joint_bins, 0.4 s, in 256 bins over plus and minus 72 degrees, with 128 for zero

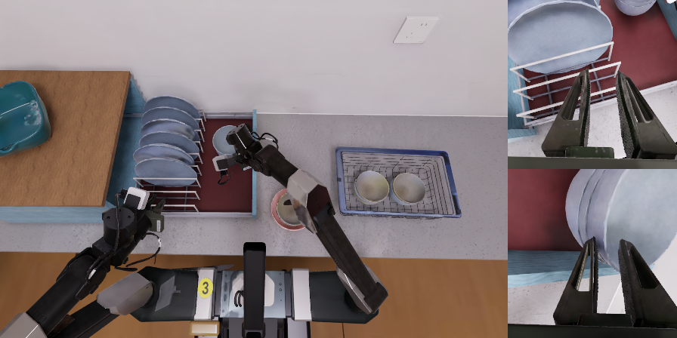R joints 43 143 -135 40 -10 -74, 440 53 126, 50 32 -80, 75 29 59, 16. L joints -31 53 -44 20 15 -6, 222 253 271, 80 -24 -55, -29 -96 0, 20. Camera 5 -1 1025, 38 0 -92, 1 -100 1

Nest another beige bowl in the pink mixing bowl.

125 106 155 119 129 142 59 128 128 128 128 128 128 58
